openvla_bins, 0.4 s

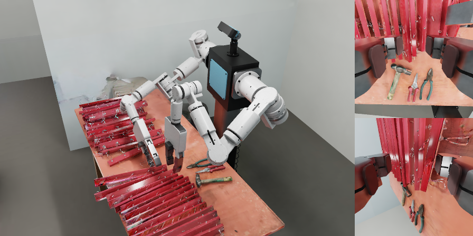R -118 276 1777, 41 86 -29, -23 41 88, 101. L -21 259 1681, -4 84 54, -45 -50 74, 58. Camera 1298, 0 -83 -56

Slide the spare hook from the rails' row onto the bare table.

131 130 127 128 128 128 254 114 132 115 127 129 132 142
